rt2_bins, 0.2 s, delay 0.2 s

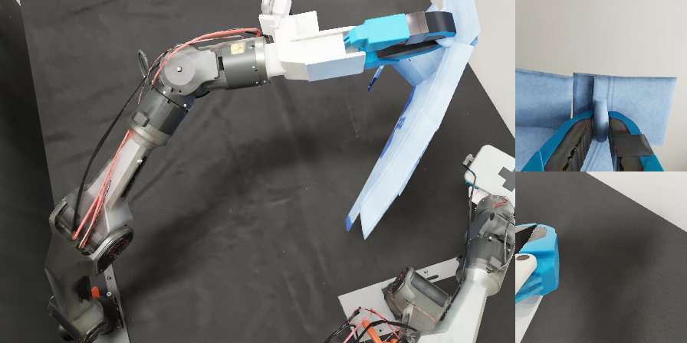R 234 -509 88, 51 -49 -70, -67 -74 4, 0. L 266 -237 560, 0 -99 17, -21 17 96, 11. Camera -23 -18 952, 33 -1 -94, -6 -100 -1

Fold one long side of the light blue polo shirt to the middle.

0 128 128 128 128 128 128 255 128 128 129 128 128 128 247
